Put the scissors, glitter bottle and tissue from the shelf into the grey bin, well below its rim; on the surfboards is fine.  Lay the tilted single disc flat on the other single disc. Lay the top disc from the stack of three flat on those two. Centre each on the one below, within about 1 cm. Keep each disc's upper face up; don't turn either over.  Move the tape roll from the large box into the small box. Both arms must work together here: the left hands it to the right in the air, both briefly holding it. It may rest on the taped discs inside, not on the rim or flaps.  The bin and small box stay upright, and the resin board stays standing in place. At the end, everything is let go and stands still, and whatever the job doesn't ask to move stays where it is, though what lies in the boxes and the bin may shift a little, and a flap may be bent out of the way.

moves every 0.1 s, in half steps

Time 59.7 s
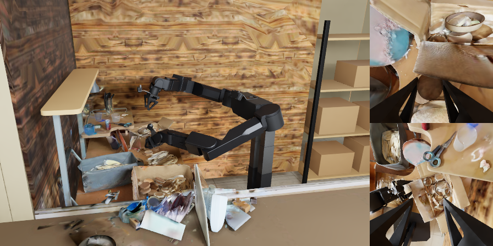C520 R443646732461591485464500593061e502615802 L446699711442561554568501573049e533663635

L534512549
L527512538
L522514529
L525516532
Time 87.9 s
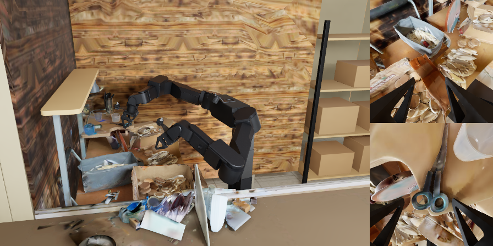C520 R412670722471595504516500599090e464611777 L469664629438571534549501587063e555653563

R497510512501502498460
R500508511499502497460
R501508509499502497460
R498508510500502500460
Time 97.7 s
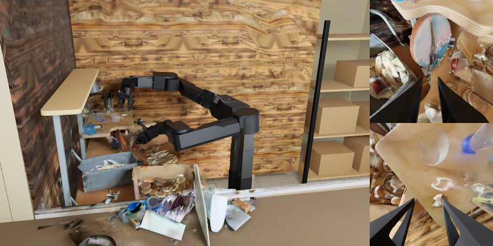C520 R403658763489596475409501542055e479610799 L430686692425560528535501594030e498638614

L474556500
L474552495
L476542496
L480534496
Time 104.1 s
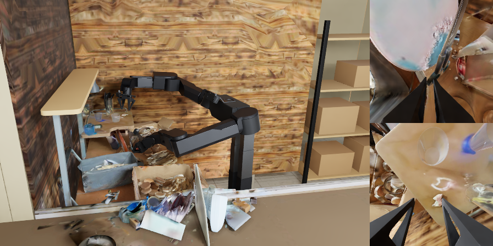C520 R403658763489596475409501542055e479610799 L424702697425559529537501593014e496649622

L498484490
L496484489
L496484489
L496484489
L496484489
L496484489
L495484491
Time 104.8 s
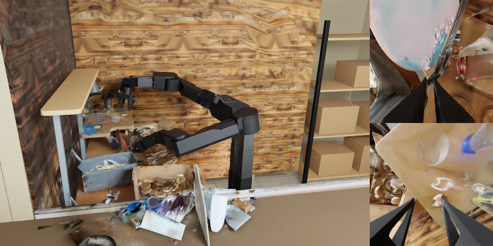C520 R403658763489596475409501542055e479610799 L423701696425559529536501593014e496648622

L497488497
L500494500
hold
hold
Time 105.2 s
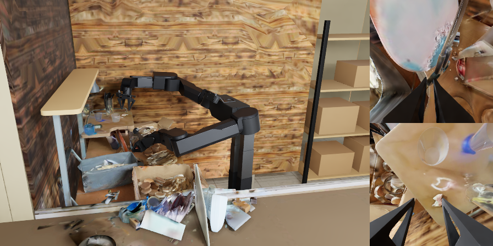C520 R403658763489596475409501542055e479610799 L423700696425559529536501593014e496647621

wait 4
L503472493500498496490
L507442488501496492490
L504414485503496493490
L506414485506494492490
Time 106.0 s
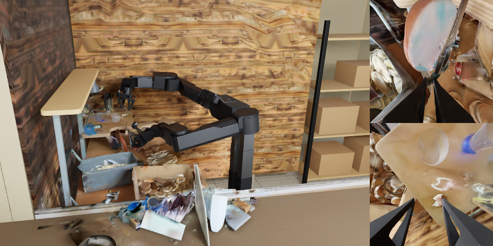C520 R403658763489596475409501542055e479610799 L424690693428564527532497595014e497640618

L507436473507490483490
L509452458508488475490
L498470443509484473490
L495482437510482472490
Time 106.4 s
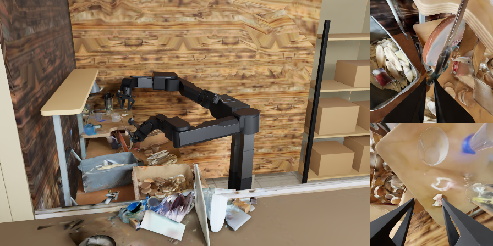C520 R403658763489596475409501542055e479610799 L427682685439575526523485596014e499633613

L492494438509482469490
L489494434509480469490
L483494438508478471490
L482500445508478471490
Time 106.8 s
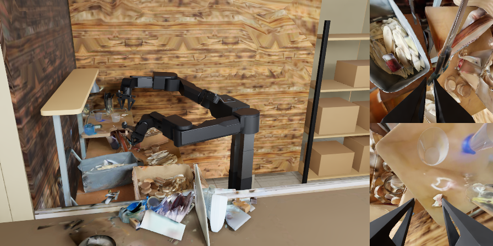C520 R403658763489596475409501542055e479610799 L427681675454585525509477597014e501630609

L482506455509478469490
L482510462509478469490
L479510467509480469490
L482512481511482470490
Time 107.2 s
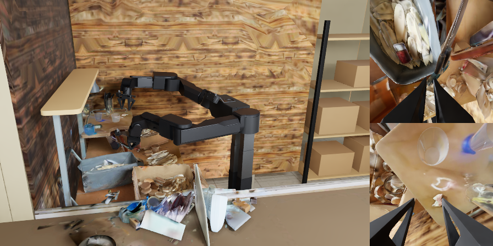C520 R403658763489596475409501542055e479610799 L426684665474593526486470594014e500628611

L481514488508482471490
L482518486509482469490
L478522484507480468490
L480530481507480468490
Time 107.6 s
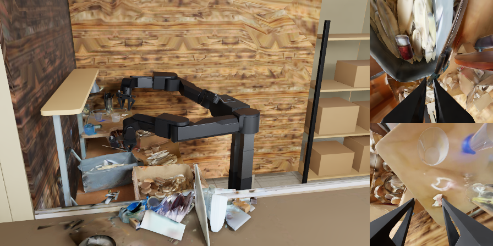C520 R403658763489596475409501542055e479610799 L425686663491595531470467590013e497628617

L483538484505482474490e481520555
L485544485502484479490
L493556495504490486490
L498558504501496494490
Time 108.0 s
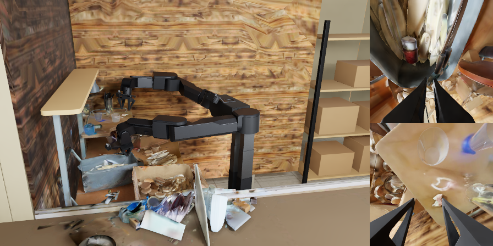C520 R403658763489596475409501542055e479610799 L422692659500594534458469585013e494631625

L502540505
L502536510
L502536512
L503542512
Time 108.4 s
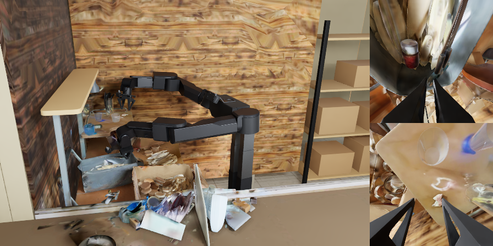C520 R403658763489596475409501542055e479610799 L421696659500594535457469585013e494634626

L504536511
L502528510
L501526509
L503532508
